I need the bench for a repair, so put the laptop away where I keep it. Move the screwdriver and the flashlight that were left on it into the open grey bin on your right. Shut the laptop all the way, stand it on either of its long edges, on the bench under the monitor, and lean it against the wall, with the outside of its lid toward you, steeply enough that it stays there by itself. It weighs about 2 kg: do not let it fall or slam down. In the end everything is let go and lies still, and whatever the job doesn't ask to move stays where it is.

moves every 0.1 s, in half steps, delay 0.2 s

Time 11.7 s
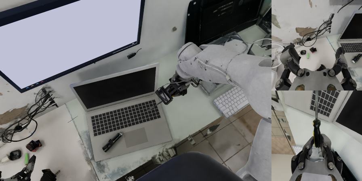C564 R542698340487599491448501585019e571586288 L388674275479522595598499521120e455704177

R557490525502532501490
R543492521502524501490e497496496
R541494520500524500490e494498499
R554494527500532500490
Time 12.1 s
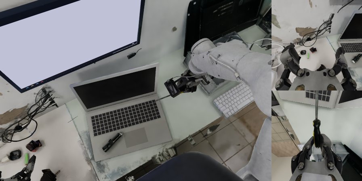C564 R553697344486599494465501594019e573585288 L388674275479522595598499521120e455704177

R568496530501538498490
R566496529501538498490
R563498527501538498490
R560498528501538498490
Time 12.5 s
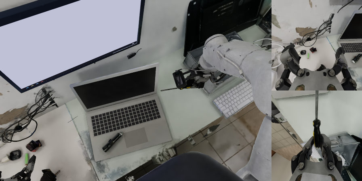C564 R563696349484599497488501599019e573585288 L388674275479522595598499521120e455704177

R557500529501538498490
R556500531501536498490
R555500528501536498490e510516515
R553500529501538498490e517516514
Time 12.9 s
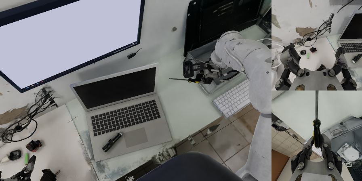C564 R575696354484599502516501599019e572588291 L388674275479522595598499521120e455704177

R548502529500538500490
R546502528500536500490
R549504527501536498490
R546504528501538498490e530518512
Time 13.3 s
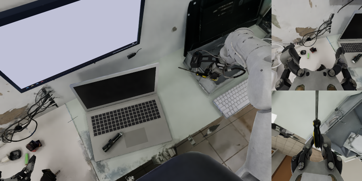C564 R584696360485599506542501591019e574591294 L388674275479522595598499521120e455704177

R546504528499536497490e547514510
R536502529501536503490
R535500533502536501490
R537502525500532500490e543516505
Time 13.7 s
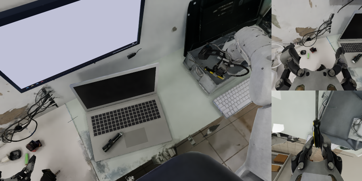C564 R594697365489599509565500576019e578595297 L388674275479522595598499521120e455704177

R530502516500522500490e553510499
R514500517503518504490
R510496519504516502490
R513498514502512501490
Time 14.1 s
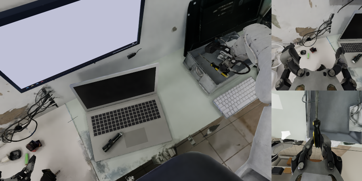C564 R601698369492599511580500560019e585598298 L388674275479522595598499521120e455704177

R510502510500510500490e528508499
R509502509500510500490e529508498
R503498511503508504490
R505496512504510502490
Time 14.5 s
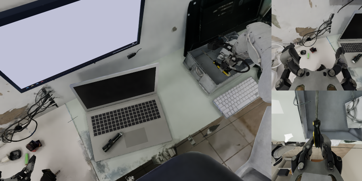C564 R604698371493599512585499553019e588600298 L388674275479522595598499521120e455704177

R508498511502510501490
R505498507
R503500504
hold
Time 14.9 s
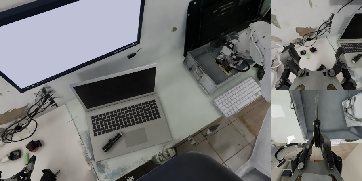C564 R605698373493599513588500548019e590601298 L388674275479522595598499521120e455704177

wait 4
R498518504
R496538507
R497552505
R499554506
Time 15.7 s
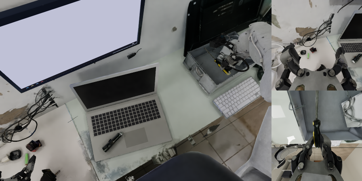C564 R605700374493599514588500547019e590602299 L388674275479522595598499521120e455704177

R499554506
R499554506e511538513
R500554504e513540514
R497552505
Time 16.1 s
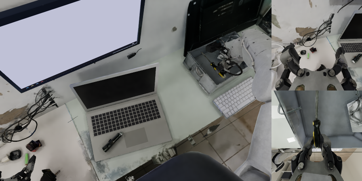C564 R604710375493599513588500547019e590609303 L388674275479522595598499521120e455704177

R500534504
R500528504
R499528506
R498530504
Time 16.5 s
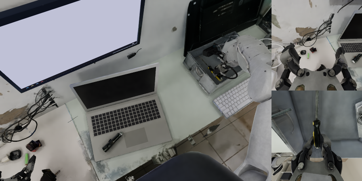C564 R604719376493599513588500547019e591615305 L388674275479522595598499521120e455704177

R499522502
R499518502
R501516503
R501514503
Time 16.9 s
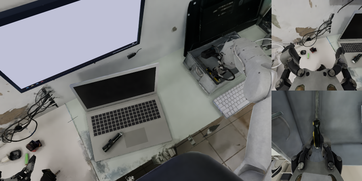C564 R604724377493599513588500547019e591619306 L388674275479522595598499521120e455704177

R499514502
R498514504
R499514502
R499508502
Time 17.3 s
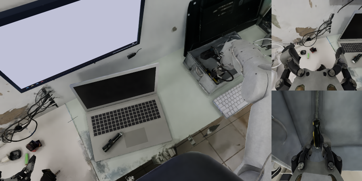C564 R604727377493599513588500547019e590621307 L388674275479522595598499521120e455704177

R499502502500502500520
R499500502500502500520
R500500500500500500517
hold
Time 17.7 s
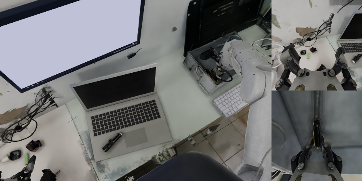C564 R604728378493599513588500547028e590623308 L388674275479522595598499521120e455704177

hold
hold
hold
hold
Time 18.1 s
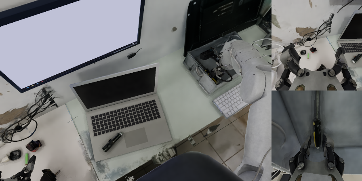C564 R604728378493599513588500547038e590622307 L388674275479522595598499521120e455704177

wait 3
R502474496
R504446493
R506412494
R505392491
R499382486502496501500e529418456
R493380480502492501500e531420448
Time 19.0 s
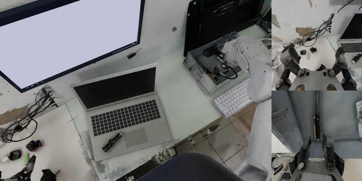C564 R605717376493599513588500547038e592614304 L388674275479522595598499521120e455704177

R462400465503482504500
R442422448503470504500
R437456445501468503508
R443480450502470501508
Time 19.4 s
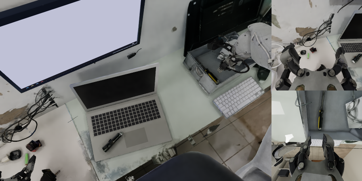C564 R601696369492599512583500556038e595598295 L388674275479522595598499521120e455704177

R451492457500474500505e512474470
R451494457499476502505e518480471
R442496457500474504500
R447498460501474503500
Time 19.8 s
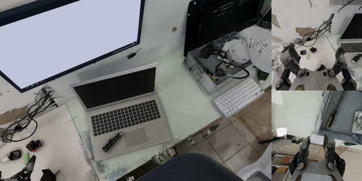C564 R590692359489599510570500572046e595589287 L388674275479522595598499521120e455704177

R446498461500474500500
R442500457500474500500
R443498458501474503500e511490481
R444500460501474503507e516494484
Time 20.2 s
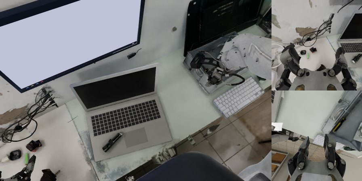C564 R580693350487599508555501583049e595585283 L388674275479522595598499521120e455704177

R440500460501474503507
R436502458499474502500
R437502461500476500500
R437502461500476500500
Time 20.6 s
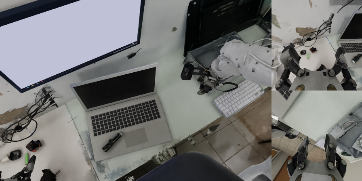C564 R568693342484599505538502592056e596584280 L388674275479522595598499521120e455704177

R437504461500474500500e500500500
R459504475502482501500e506504501
R457504474501484503500
R446504470500480500500
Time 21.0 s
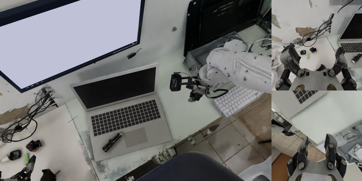C564 R557694334483599502522501597056e594582280 L388674275479522595598499521120e455704177

R433506463500476500500
R457506474500484500500
R457508474500484500500e493506512
R445510472500482500500e487508516
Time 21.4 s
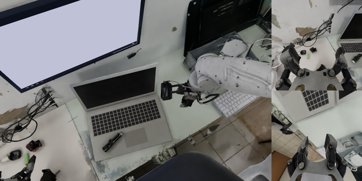C564 R546695328482598501509501600056e592582281 L388674275479522595598499521120e455704177

R433510463497478501500
R456508476498484499500
R455508478500486500500
R445510472500482500500
